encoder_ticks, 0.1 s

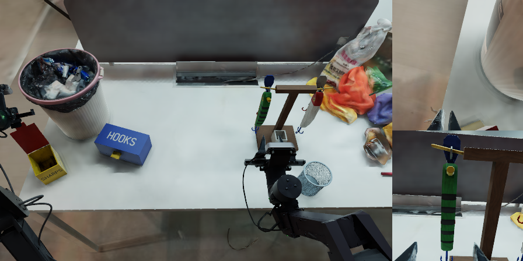R joints 18 98 32 73 17 -2, 447 -206 185, 100 3 8, 3 -100 1, 44. L joints 34 124 125 -53 10 13, 477 598 190, 58 19 -79, 32 -95 0, 4. Camera -1 6 867, 57 2 -82, 5 -100 1
2250,3169,2416,2882,2237,2029,44,2437,3454,3466,1449,2167,2194,4

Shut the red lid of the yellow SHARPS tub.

2250,3169,2416,2882,2237,2029,45,2433,3444,3423,1482,2171,2193,3
